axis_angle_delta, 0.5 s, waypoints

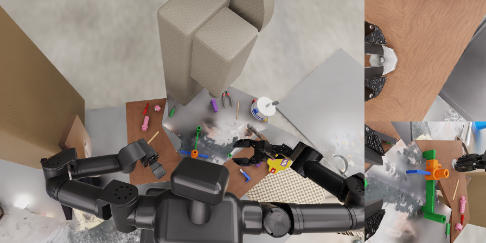R 288 -195 87, 6 82 -58, 100 -7 0, 55. L 236 219 24, 0 0 -100, -65 76 0, 17. Camera 20 58 1302, 32 1 -95, 6 -100 1

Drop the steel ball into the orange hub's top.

right position: 0.0 0.1 -0.1; gripper: 5.5
left position: 0.0 0.0 -0.2; rotation: 0.19 -0.98 0.00 0.2; gripper: 1.6
